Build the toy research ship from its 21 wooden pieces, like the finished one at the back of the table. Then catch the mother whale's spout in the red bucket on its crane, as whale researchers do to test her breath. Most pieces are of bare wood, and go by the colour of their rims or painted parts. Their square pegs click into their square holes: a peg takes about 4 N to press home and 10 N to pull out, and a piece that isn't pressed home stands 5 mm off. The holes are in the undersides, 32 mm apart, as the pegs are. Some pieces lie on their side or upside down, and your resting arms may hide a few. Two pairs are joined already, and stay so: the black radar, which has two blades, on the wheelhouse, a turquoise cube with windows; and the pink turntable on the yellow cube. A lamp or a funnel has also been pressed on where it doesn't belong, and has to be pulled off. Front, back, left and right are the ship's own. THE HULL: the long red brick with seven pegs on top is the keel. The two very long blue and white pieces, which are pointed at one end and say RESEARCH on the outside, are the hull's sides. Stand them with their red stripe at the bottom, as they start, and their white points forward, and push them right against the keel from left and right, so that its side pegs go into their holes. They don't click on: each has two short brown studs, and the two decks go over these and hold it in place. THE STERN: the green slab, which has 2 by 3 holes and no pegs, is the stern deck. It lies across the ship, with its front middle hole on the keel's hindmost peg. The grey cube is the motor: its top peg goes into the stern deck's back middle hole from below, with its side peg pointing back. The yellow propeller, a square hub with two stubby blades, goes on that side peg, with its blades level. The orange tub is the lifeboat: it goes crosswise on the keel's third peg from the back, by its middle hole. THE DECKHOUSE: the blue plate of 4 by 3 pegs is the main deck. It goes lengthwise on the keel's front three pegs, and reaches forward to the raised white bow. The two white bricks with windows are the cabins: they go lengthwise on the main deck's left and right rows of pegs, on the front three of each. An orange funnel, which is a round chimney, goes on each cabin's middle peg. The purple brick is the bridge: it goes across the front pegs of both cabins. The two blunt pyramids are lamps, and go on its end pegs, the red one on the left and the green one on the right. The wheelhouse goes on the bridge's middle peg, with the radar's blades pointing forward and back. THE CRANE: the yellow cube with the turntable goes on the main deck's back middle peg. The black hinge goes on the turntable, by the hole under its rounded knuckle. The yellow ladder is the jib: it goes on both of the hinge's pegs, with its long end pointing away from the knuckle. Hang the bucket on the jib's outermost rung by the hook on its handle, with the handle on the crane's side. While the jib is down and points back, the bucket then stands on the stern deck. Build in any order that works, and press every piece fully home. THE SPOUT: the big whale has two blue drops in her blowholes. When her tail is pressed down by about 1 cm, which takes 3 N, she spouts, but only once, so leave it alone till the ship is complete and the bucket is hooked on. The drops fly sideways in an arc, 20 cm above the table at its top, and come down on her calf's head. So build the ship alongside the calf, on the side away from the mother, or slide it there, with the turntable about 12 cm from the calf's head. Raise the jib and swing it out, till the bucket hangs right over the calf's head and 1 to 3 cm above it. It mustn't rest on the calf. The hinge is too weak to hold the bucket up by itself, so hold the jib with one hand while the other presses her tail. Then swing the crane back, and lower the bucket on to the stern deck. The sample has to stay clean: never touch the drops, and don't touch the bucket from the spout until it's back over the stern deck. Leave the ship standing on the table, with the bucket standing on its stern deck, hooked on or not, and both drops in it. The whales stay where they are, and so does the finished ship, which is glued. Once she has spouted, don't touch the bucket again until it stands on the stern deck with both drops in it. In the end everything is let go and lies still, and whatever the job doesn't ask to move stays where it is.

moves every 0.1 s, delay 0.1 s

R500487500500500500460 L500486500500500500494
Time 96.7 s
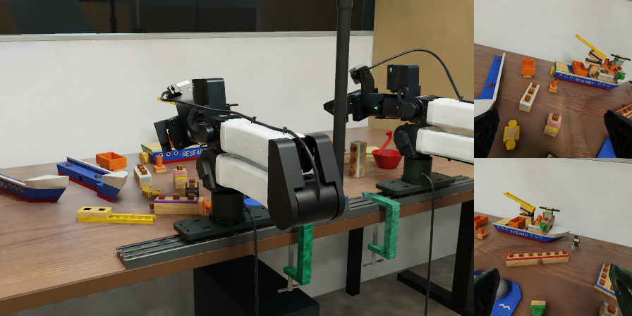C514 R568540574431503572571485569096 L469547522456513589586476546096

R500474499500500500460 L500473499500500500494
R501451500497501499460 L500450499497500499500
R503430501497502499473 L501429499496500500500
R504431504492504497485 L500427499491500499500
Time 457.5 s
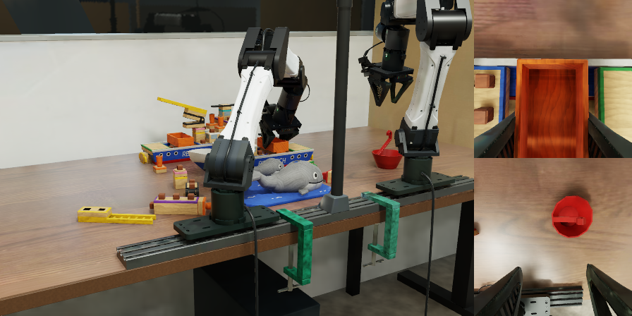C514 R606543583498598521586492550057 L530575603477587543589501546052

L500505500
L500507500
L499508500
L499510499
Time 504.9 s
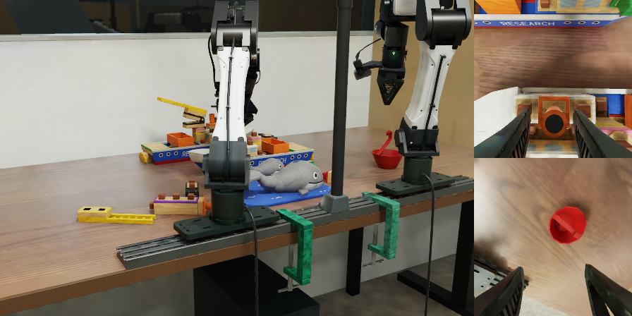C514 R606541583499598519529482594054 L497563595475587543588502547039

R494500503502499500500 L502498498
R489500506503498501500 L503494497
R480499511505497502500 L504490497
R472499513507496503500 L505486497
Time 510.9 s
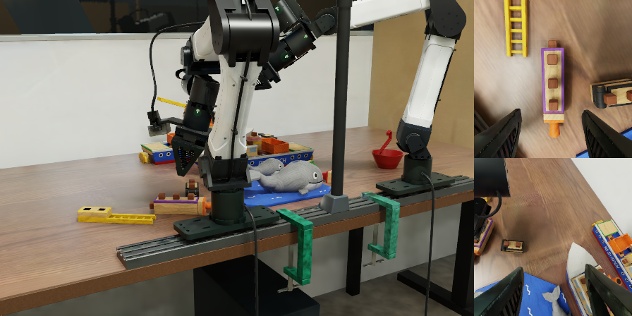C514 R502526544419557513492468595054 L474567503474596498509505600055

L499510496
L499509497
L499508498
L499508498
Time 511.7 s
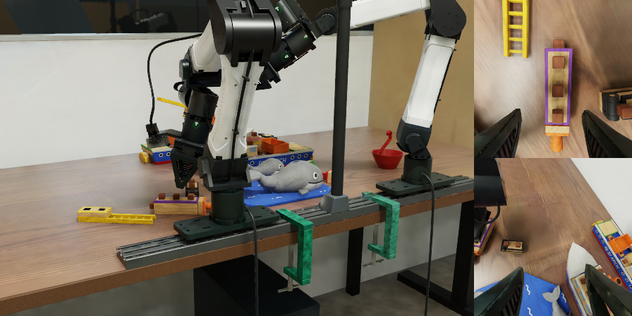C514 R502526544419557513492468595054 L473573502474597498506504600055

hold
hold
hold
hold
hold
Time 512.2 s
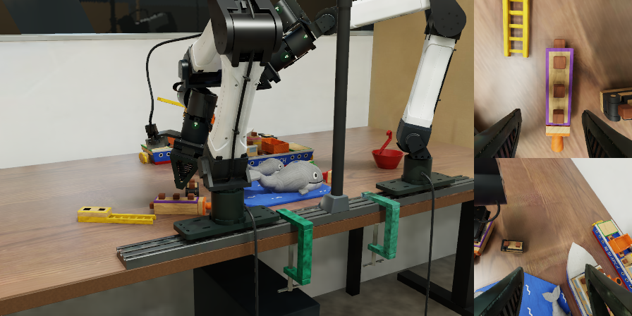C514 R502526544419557513492468595054 L473573501475597498506504600055

hold
hold
hold
L499502501
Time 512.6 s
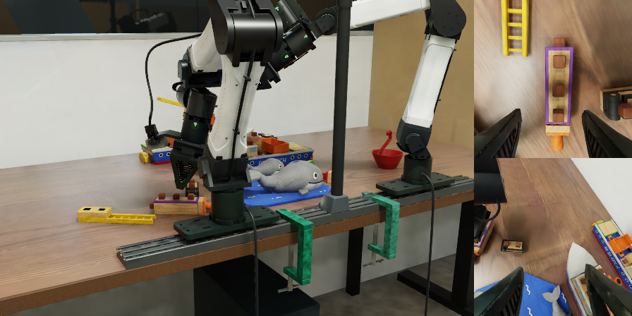C514 R502526544419557513492468595054 L473573501476597498506504600055

L498505502
L498507501
L499509500500500499500
L499509500
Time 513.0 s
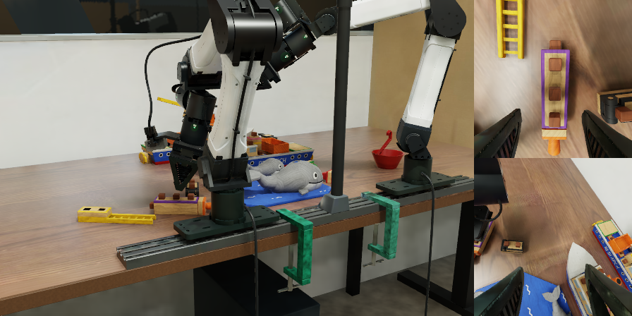C514 R502526544419557513492468595054 L472575503475597500506502600055

L499508500
L499508500
L499509500500500500500
L500509500
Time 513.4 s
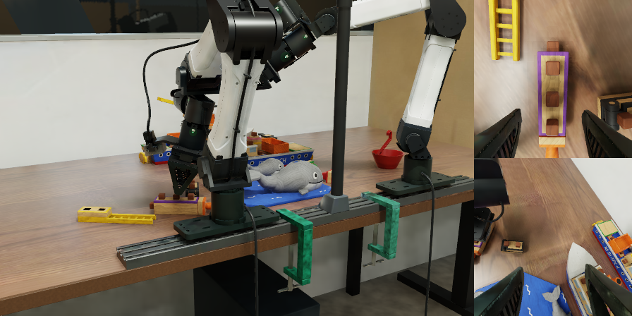C514 R502526544419557513492468595054 L471577503475597501506500600055

L500509500
L499508500
L499509499
L499509499
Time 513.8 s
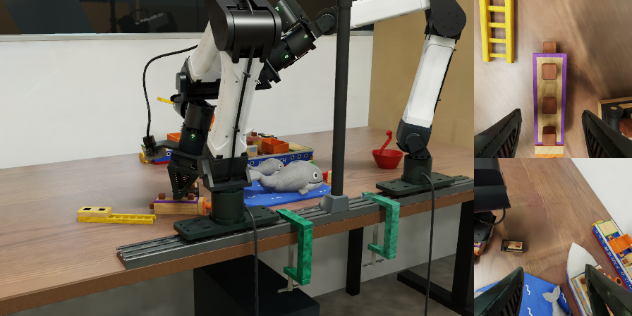C514 R502526544419557513492468595054 L471580504475597502506500600055

L499509498
L499509498
L498509498
L499509498
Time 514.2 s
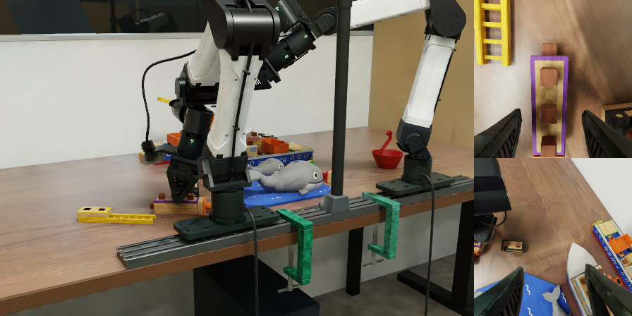C514 R502526544419557513492468595054 L471582504475597502506500600055

L499508498
L499509498
L498509498
L499509498
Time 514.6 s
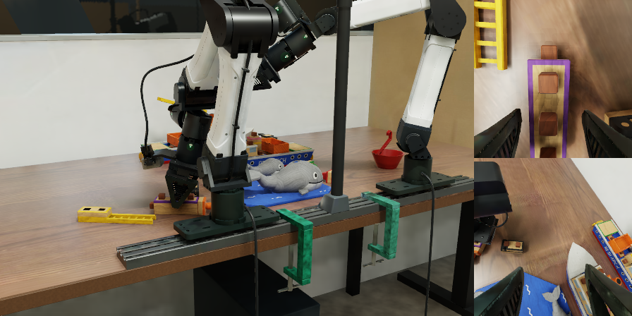C514 R502526544419557513492468595054 L470585504475597502506500600055

L499509498
L500506498
L501504498
L501502499
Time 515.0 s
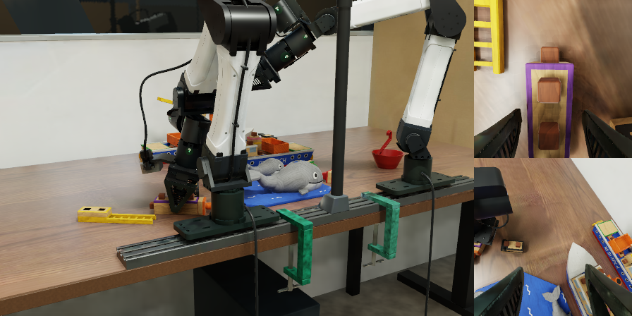C514 R502526544419557513492468595054 L469587504475597501506500600055

L500502499
hold
hold
hold
hold
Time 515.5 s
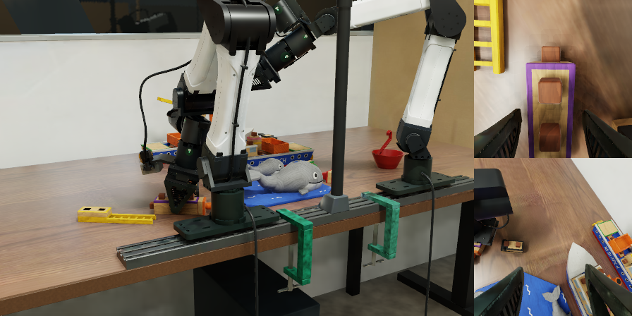C514 R502526544419557513492468595054 L469587504476597501506501600055

hold
hold
L500500500500500500464
L500500500500500500464
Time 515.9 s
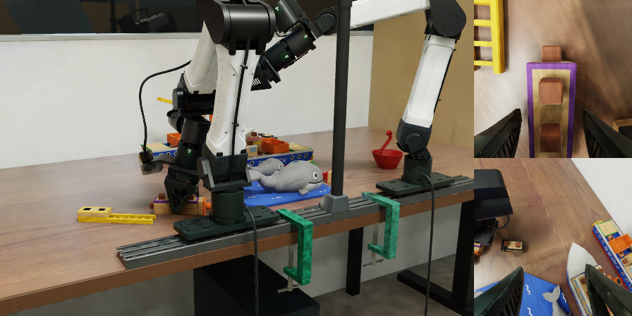C514 R502526544419557513492468595054 L469587503476597500506501600046

L500500500501500500483
L500500500500500500489
L500499500500500500489
L500499500500500500489
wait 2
R504497500 L500491501
R507495499 L499484501
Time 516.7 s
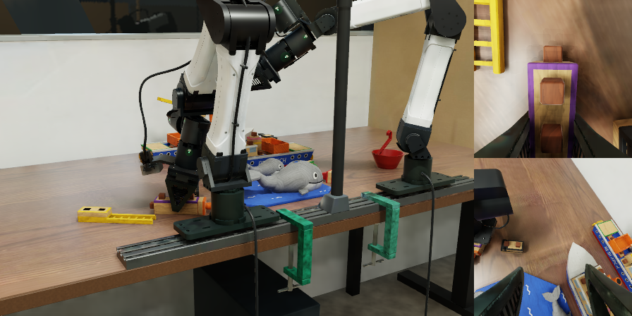C514 R502526544419557513492468595054 L470587503476597500506501600031

R511492498499499501500 L499470508503499499490
R514487498 L497459519506499499490
R507490499 L498455533510499496490
R498495501 L501459539512499492490
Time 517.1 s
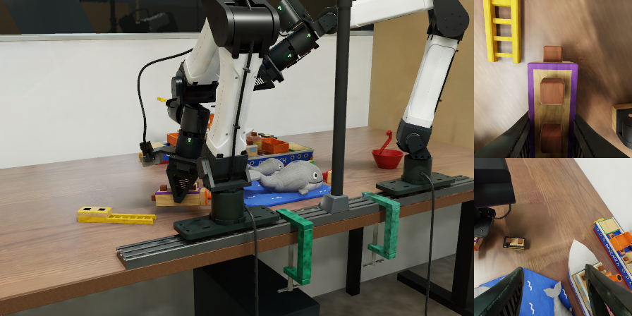C514 R504526543419558512492469595054 L471580503479598498506504600031

R491503502 L505462541512499489490
R492504502 L509466541511498486490
R495505502 L511468542511498485490
R498501501 L511468543511498484490
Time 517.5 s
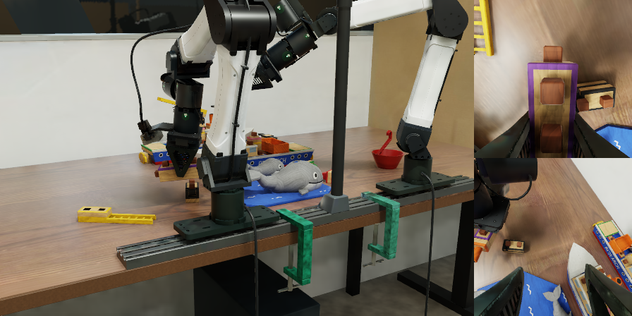C514 R503526543419557512492469595054 L472568515492599507506493600031

L512467543511498483490
L512466542512498483490
L513466542512498483490
L513465541511498483490
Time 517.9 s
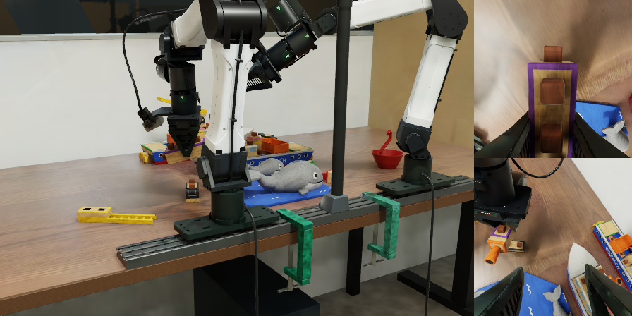C514 R503526543418556512492469595054 L475559527507598516503484599031

L513465539510498482490
L513467536510498484490
L511469532510498485490
L511473527508498487490
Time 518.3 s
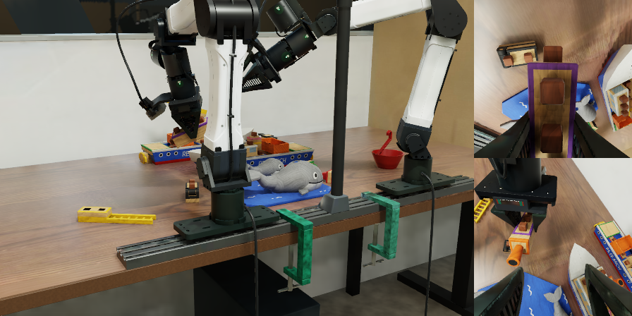C514 R502526543418557511491469595054 L478550536521595523499476597031

L509476523507498489490
L507480519506498491490
L506482517505499492490
L505484514504499493490
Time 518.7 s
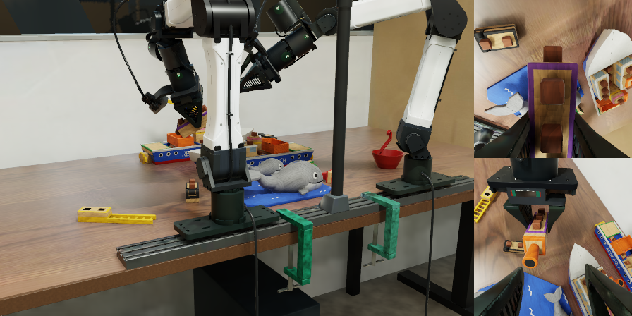C514 R502526543418557511491469595054 L479546540529592526497473596031

L504485514504499493490
L504485513504499494490
L504485513504499494490
L504484513504499494490
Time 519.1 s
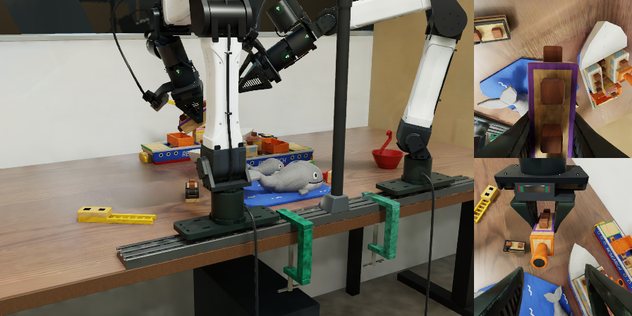C514 R502526543418557511491469595054 L480544543533590528496472596031

L503487511503498495490
L502489509503498496490
L502491506502498497490
L501491506502499498490
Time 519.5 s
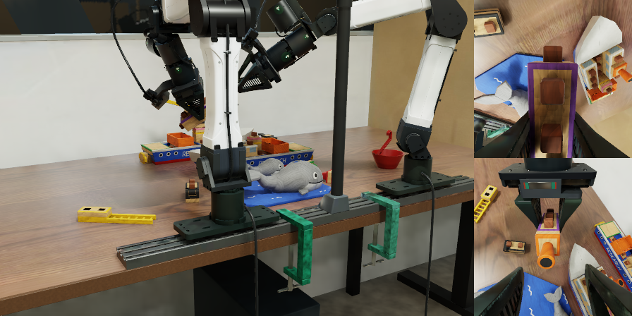C514 R502526543418557511491469595054 L481543544535589529495471596031

L501492506502499498490
L501492506502499498490
L501494505
L501496503
